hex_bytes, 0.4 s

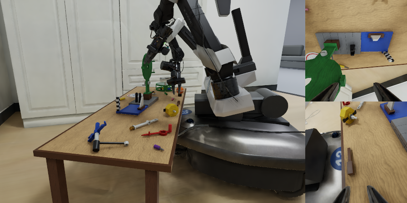R 144 242 1157, -3 81 -58, -93 19 32, 26. L -27 53 1030, -50 85 16, -30 0 -95, 53. Camera 600, 0 25 97, 100 0 0

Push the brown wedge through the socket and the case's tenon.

80076C82D6E374263CB968077FA80880080080070B
